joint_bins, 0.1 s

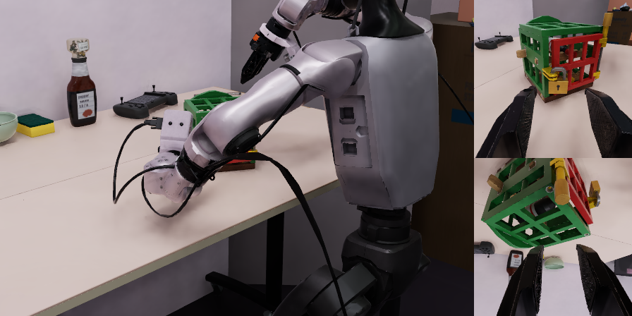R joints -111 -46 72 -9 -20 -38 69, 290 14 200, 46 25 -85, -47 88 1, 29. L joints -25 69 -64 26 -89 -52 -63, 271 183 95, 51 -86 -1, -86 -51 -1, 42. Camera -585 954 466, 66 -68 -32, -72 -69 0

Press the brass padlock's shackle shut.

129 118 126 124 130 122 127 126 128 128 128 128 128 128 129 133
